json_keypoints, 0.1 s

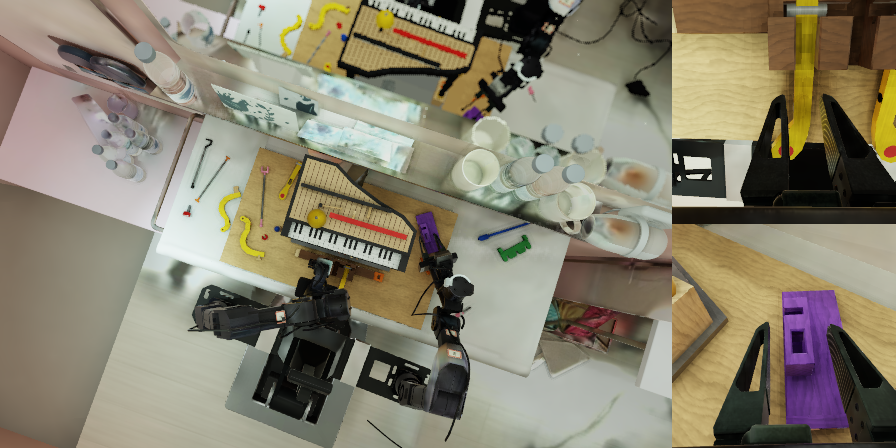R 448 -190 120, 76 55 -34, 59 -80 2, 35. L 228 55 117, 33 3 -94, 7 -100 0, 20. Camera 329 46 1296, 6 2 -100, 36 -93 0
{"right": {"points": [356.8, -256.6, 161.6, 431.6, -168.3, 119.7, 464.3, -212.5, 120.9]}, "left": {"points": [188.4, 51.5, 229.9, 229.6, 34.9, 116.6, 226.6, 74.8, 116.7]}}

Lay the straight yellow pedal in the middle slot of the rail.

{"right": {"points": [356.9, -256.7, 161.7, 431.6, -168.1, 119.9, 464.6, -212.7, 121.1]}, "left": {"points": [187.2, 50.6, 233.8, 228.8, 33.6, 120.8, 225.8, 72.2, 120.6]}}
